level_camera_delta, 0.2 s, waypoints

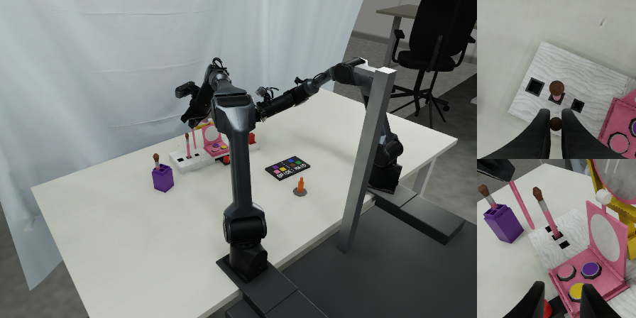R 16 578 1153, -91 35 -24, -10 38 92, 23. L -158 540 1058, -41 86 29, 57 -1 82, 7. Camera 722, 0 54 84, 100 0 0

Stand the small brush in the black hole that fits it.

R500500500500500500501 L504524533501503500493
